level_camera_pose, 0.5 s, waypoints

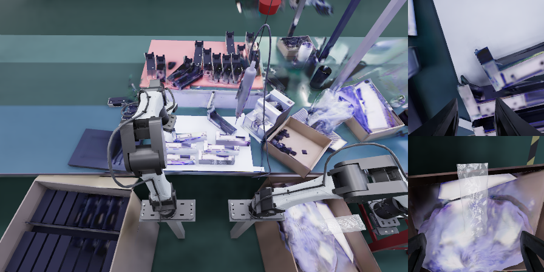R 646 834 178, 12 99 1, 9 0 -100, 98. L -153 739 509, 4 99 13, 96 0 -27, 39. Camera 843, 1 84 54, 100 -1 0
R662708294512599501509500400098 L462685377504599513596500473039

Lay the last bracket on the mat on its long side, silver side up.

L493681400542571557580501440040
